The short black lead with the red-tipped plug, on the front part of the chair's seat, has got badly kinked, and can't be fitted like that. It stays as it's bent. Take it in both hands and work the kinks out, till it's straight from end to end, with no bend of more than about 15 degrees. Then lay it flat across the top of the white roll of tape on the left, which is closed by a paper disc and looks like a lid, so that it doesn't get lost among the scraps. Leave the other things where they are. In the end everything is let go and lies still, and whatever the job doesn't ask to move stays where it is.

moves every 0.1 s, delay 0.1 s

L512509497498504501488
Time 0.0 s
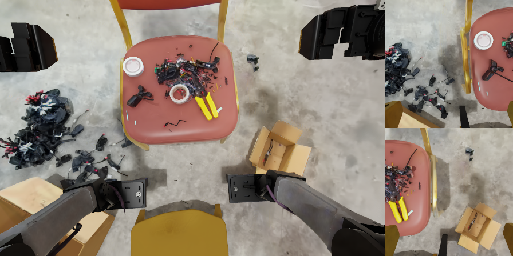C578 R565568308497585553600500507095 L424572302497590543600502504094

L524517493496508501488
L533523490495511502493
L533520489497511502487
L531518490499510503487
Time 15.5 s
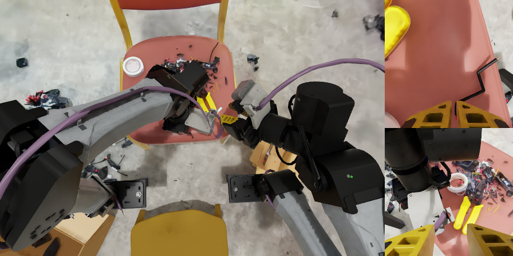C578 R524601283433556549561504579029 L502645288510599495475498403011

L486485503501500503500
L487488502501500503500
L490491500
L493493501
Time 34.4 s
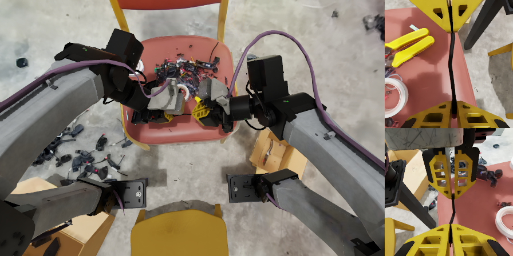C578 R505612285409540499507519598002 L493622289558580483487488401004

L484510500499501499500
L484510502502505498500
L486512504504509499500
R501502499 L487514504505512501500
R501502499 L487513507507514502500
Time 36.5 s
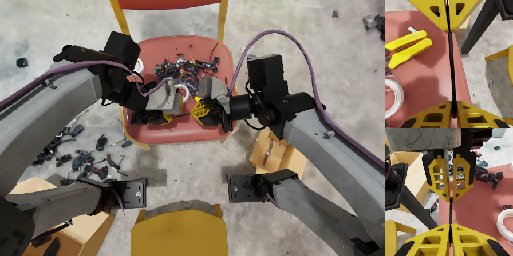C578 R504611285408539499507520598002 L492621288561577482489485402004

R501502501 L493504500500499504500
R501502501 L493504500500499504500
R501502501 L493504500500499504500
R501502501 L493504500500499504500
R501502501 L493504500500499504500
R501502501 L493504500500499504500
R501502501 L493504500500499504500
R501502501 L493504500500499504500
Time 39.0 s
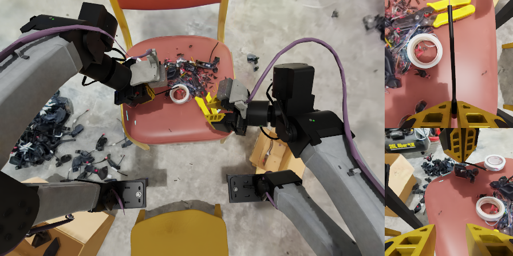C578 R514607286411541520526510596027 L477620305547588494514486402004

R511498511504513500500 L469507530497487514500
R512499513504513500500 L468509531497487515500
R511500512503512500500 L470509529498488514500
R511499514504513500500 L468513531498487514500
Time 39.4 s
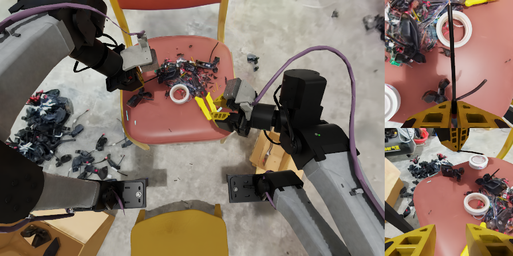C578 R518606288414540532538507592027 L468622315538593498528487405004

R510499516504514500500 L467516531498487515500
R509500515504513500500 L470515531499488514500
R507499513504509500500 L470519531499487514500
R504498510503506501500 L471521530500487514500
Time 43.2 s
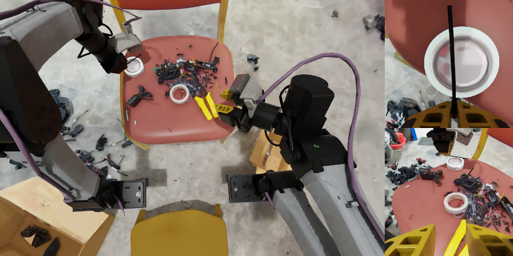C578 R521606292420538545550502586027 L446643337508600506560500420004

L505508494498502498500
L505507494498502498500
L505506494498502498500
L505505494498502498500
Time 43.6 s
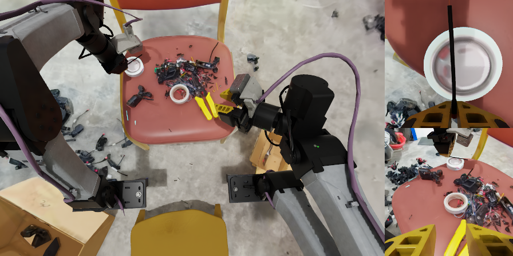C578 R521606292420538545550502586027 L446644337508600506560500420004

L505504494499502498500
L505504494499502498500
L505504494499502498500
L504501496
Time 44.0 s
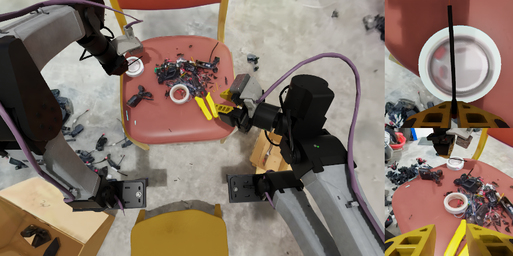C578 R521606292420538545550502586027 L446646335509600504560498420004

L502499499
L502499499
L502499499
L502499499
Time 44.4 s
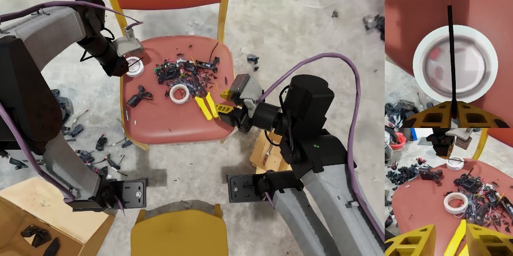C578 R521606292420538545550502586027 L447646335509599504559498419004

hold
hold
hold
hold
hold
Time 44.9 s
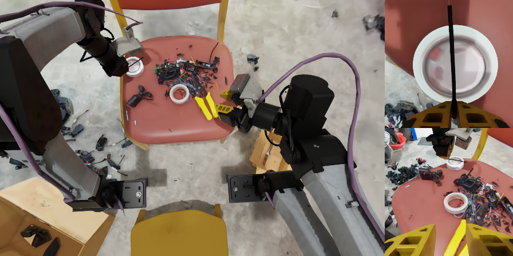C578 R521606292420538545550502586027 L447646335510599505559498419004

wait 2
L500499499499500500514
L500499499499500500514
L500499500500500500509
hold
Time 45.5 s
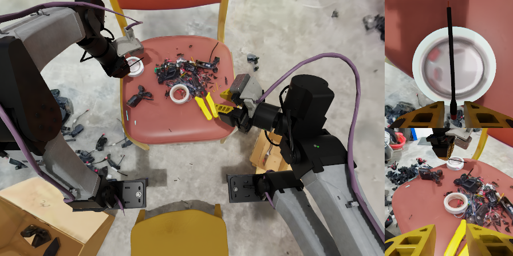C578 R521606292420538546550502586027 L447646335511599505559497419017

L498499501
L498499501
L497494500500500501506
L495489499500500501506
L493472498500500501507
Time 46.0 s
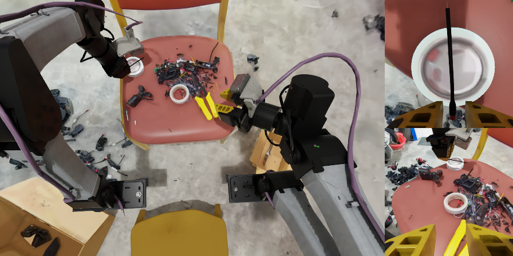C578 R521606292420538546550502586027 L447646335511599504559496419022

L490455498
L482444494503500501505
L472441488504499501500
L477460487
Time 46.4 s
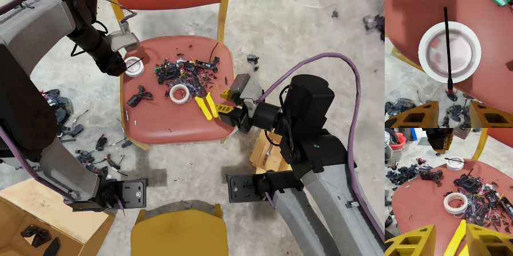C578 R521606292420538546550502586027 L444633333511599505559498419029

L486479491
L496492497
L499496500
L499496503
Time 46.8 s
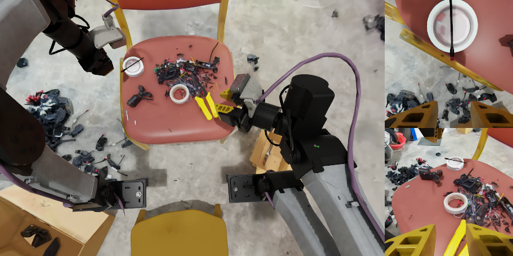C578 R521606292420538546550502586027 L440629330511599504560497420029

L499496504
L499496504
L499497504
L499498502
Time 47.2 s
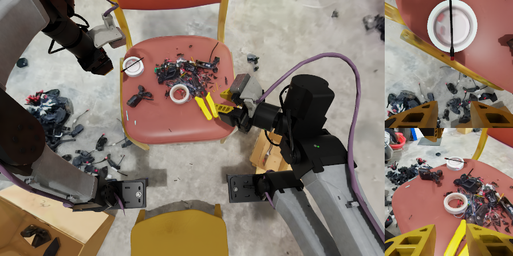C578 R521606292420538546550502586027 L440628330511599505560497420029

hold
hold
hold
hold
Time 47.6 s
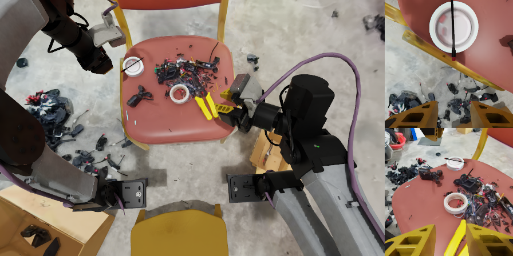C578 R521606292420538546550502586027 L440628331510599505560498420029

hold
hold
hold
hold
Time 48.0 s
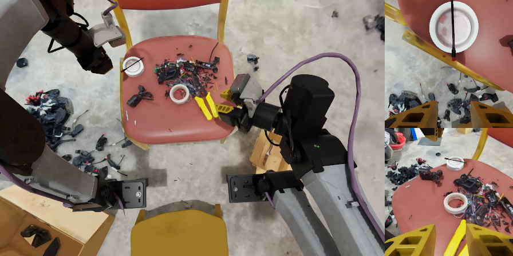C578 R521606292420538546550502586027 L440628331510599505560498420029

hold
hold
hold
hold
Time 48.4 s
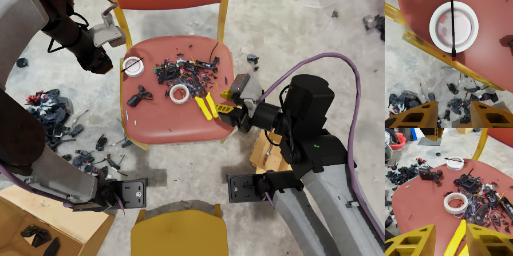C578 R521606292420538546550502586027 L440628331510599505560498420029

hold
hold
hold
hold
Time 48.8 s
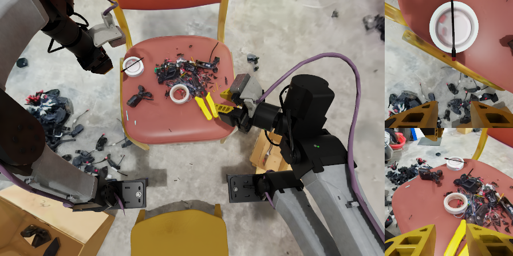C578 R521606292420538546550502586027 L440628331510599505560498420029

done
